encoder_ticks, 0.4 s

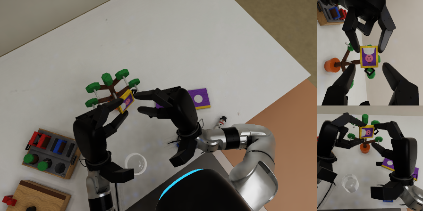R joints -26 -49 47 -36 -19 23 -64, 308 -37 226, 78 61 -17, 28 -10 95, 54, tips -4 66 147, -1 135 144, -47 55 75. L joints -28 27 -13 -1 20 -33 22, 323 9 225, 34 -92 -21, 29 -10 95, 43, tips 13 76 135, 14 136 133, 55 59 66. Camera 116 21 765, 28 -17 -95, -54 -84 -1
1755,1495,2578,1633,1835,2314,1321,54,-4,66,147,-1,135,144,-47,55,75,1732,2353,1896,2038,2272,1677,2303,43,13,76,135,14,136,133,55,59,66

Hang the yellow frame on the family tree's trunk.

1755,1495,2578,1633,1835,2314,1321,62,-4,67,147,-1,134,144,-47,55,75,1732,2351,1889,2031,2275,1675,2304,35,13,76,135,14,136,133,55,59,66
